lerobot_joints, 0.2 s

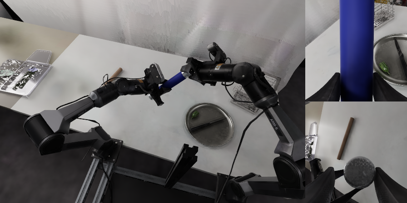R joints 38 84 -87 28 51 27, 289 17 361, 37 71 -59, 20 -69 -70, 48. L joints -22 58 -41 -47 23 67, 261 92 282, 63 -62 -47, -76 -61 -22, 36. Camera -183 20 833, 53 16 -83, 30 -95 1
{"right_j1.pos": 37.8, "right_j2.pos": 84.0, "right_j3.pos": -87.2, "right_j4.pos": 28.1, "right_j5.pos": 50.6, "right_j6.pos": 26.6, "right_grip.pos": 49, "left_j1.pos": -22.3, "left_j2.pos": 57.7, "left_j3.pos": -41.4, "left_j4.pos": -47.4, "left_j5.pos": 22.6, "left_j6.pos": 66.9, "left_grip.pos": 37}

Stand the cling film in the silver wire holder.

{"right_j1.pos": 37.2, "right_j2.pos": 85.0, "right_j3.pos": -87.5, "right_j4.pos": 28.3, "right_j5.pos": 50.9, "right_j6.pos": 26.7, "right_grip.pos": 3, "left_j1.pos": -22.2, "left_j2.pos": 57.7, "left_j3.pos": -41.5, "left_j4.pos": -47.2, "left_j5.pos": 22.8, "left_j6.pos": 66.6, "left_grip.pos": 0}
